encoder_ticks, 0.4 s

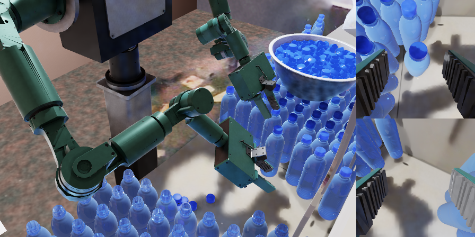R joints -39 66 21 -97 16 66 59, 547 -101 235, 65 36 -67, 47 -88 -2, 58. L joints 53 96 -32 -101 9 110 -66, 446 142 253, 63 -3 -77, -4 -100 0, 50. Torso joints 237. Base. Camera 697 -692 873, -46 64 -62, 81 58 0
1603,2800,2282,941,2236,2803,2724,58,2649,3137,1682,903,2148,3305,1295,50,237,0,0,2048

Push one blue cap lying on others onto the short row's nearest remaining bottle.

1719,2683,2220,874,2376,2871,2788,57,2649,3137,1682,903,2148,3305,1295,50,237,0,0,2048
